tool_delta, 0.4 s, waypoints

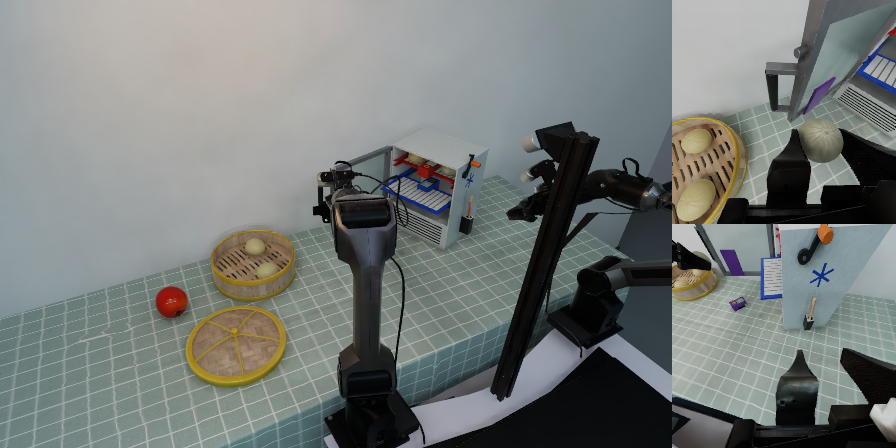R 446 639 969, -50 66 56, 74 0 67, 52. L 17 674 1005, 1 65 76, 100 -4 2, 52. Camera 841, 0 58 82, 100 0 0

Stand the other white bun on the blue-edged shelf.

R500500500500500500501 L586631550471506526498
